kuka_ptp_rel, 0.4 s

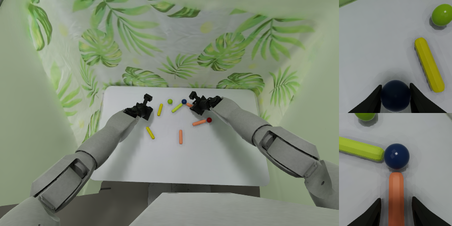R joints -32 -17 64 36 -22 -5 27, 611 -73 21, 32 52 -79, 84 -54 -1, 38. L joints 18 30 -49 -58 33 17 9, 583 199 40, 52 -33 -79, -52 -85 1, 34. Torso joints -50. Base. Head 0 66. Camera 159 63 984, 39 1 -92, 0 -100 -1

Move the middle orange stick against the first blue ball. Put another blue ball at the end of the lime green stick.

R: PTP_REL {A1 2.42, A2 -6.73, A3 -2.84, A4 14.60, A5 -1.94, A6 -8.40, A7 -4.23}
R: GRIP(58.3)
L: PTP_REL {A1 -0.16, A2 2.57, A3 -2.58, A4 -6.64, A5 -2.29, A6 2.40, A7 1.16}
L: GRIP(23.3)
SET_base({forward 0.0, left 0.0, turn_left 0.11})
